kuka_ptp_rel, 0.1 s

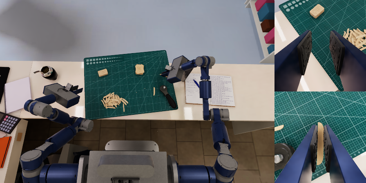R joints -39 75 78 -65 47 100 -57, 579 -207 65, 16 47 -87, 94 -34 -1, 7. L joints -127 -108 93 -143 -4 144 15, 425 300 178, 54 -35 -76, -50 -87 5, 24. Camera 70 -22 1127, 34 -1 -94, 1 -100 2

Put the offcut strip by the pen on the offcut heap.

R: PTP_REL {A1 0.02, A2 1.59, A3 -0.47, A4 -5.33, A5 -1.85, A6 1.51, A7 7.94}
R: GRIP(0.0)
L: GRIP(23.7)
